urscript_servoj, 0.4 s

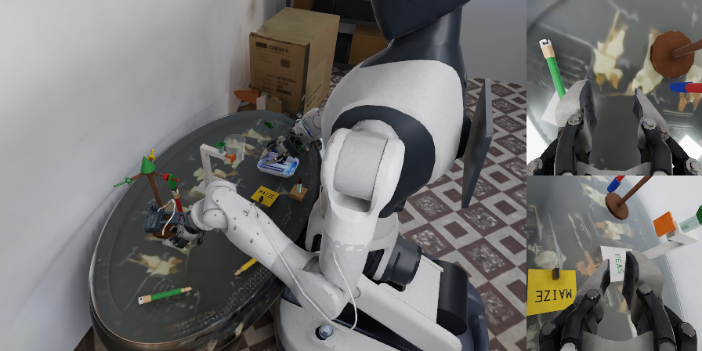R joints -75 -25 31 -111 -90 -5 -9, 365 -82 184, 48 82 -31, 74 -19 64, 13. L joints 96 -75 -82 -108 70 39 -56, 456 317 160, 65 20 -74, 46 -87 17, 39. Camera -47 700 958, 34 -64 -69, -89 -47 0
servoj([-1.3022, -0.4304, 0.5341, -1.9380, -1.5637, -0.0880, -0.1622]) # right
rq_move(230) # right
servoj([1.6736, -1.3144, -1.4398, -1.8911, 1.2227, 0.6789, -0.9712]) # left
rq_move(176) # left

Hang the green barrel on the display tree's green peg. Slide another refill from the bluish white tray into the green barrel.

servoj([-1.1806, -0.3786, 0.5256, -1.9319, -1.7458, -0.3137, -0.1555]) # right
rq_move(232) # right
servoj([1.4746, -1.2367, -1.5293, -1.6528, 1.1699, 0.6679, -1.2819]) # left
rq_move(174) # left
